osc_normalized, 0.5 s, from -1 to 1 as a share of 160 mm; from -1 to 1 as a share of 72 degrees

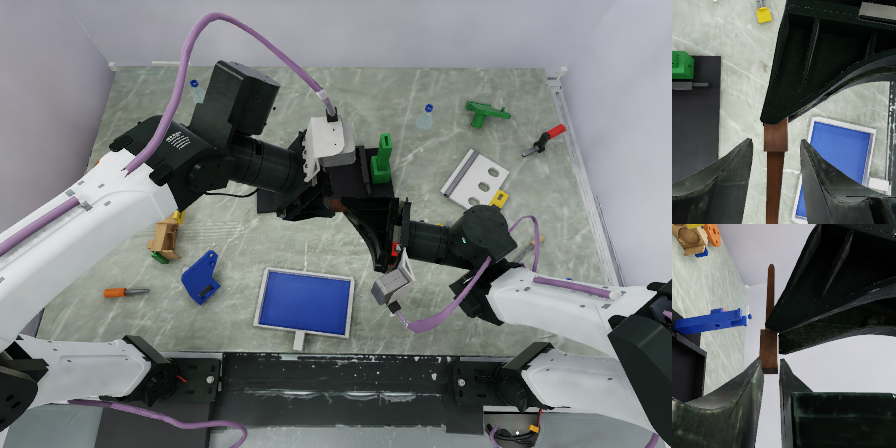R 246 -15 209, 16 99 5, 18 -8 98, 11. L 250 13 226, 6 -81 -58, -99 -11 6, 34. Camera 1 -1 720, 39 1 -92, 1 -100 0

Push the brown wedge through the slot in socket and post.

[-0.001, 0.003, 0.001, 0.000, 0.000, 0.000, 1.00, -0.018, 0.077, 0.110, 0.001, 0.002, -0.001, 0.20]
